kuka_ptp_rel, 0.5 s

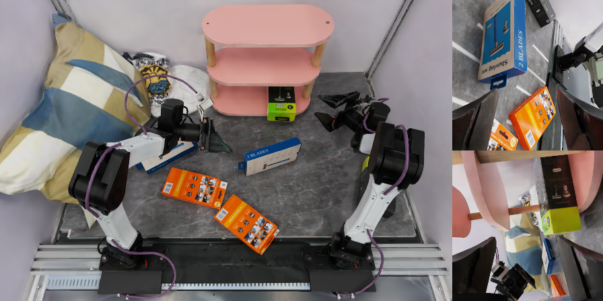R joints -18 116 55 47 -50 80, 480 -303 132, 83 53 -14, -14 -5 -99, 77. L joints -20 102 57 13 64 -22, 307 23 155, 4 -98 -22, -62 -19 76, 71. Camera -175 -3 944, 51 3 -86, 0 -100 -3

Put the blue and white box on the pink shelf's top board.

R: PTP_REL {A1 -0.02, A2 -3.58, A3 1.83, A4 -5.40, A5 0.03, A6 0.10}
R: GRIP(77.2)
L: PTP_REL {A1 -9.78, A2 -5.77, A3 6.24, A4 -12.95, A5 -18.58, A6 23.45}
L: GRIP(71.2)
